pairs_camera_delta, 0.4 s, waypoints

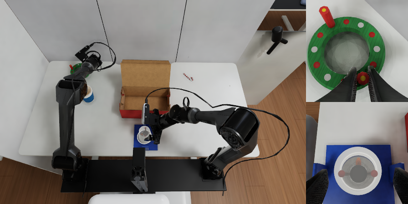R -28 135 881, -59 40 71, -1 -88 48, 79. L -401 -197 1104, -50 1 87, 63 -68 37, 13. Camera 933, 1 -48 -88

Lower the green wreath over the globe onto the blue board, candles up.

R: position x=+74 y=-38 z=-42 rotation rx=-4.8 ry=+10.4 rz=+11.9 grip=-5 | L: position x=+53 y=-45 z=-103 rotation rx=+4.1 ry=+6.9 rz=+7.6 grip=-13
